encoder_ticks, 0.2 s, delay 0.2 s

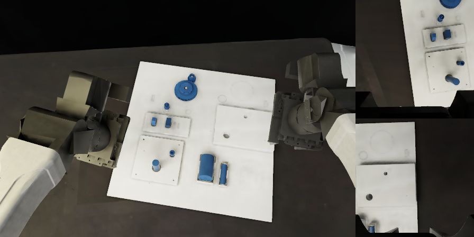R joints -3 103 87 -56 3 12, 368 -267 113, 32 -7 -95, -25 -97 -1, 50. L joints -20 104 90 -54 0 0, 362 117 119, 35 -13 -93, -35 -94 0, 40. Camera 154 -14 735, 42 -4 -91, -7 -100 1
2019,3220,3041,1414,2087,2181,50,1820,3234,3067,1437,2047,2051,40

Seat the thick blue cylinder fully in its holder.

2151,3245,3040,1352,2102,2314,50,1820,3234,3067,1437,2047,2051,40
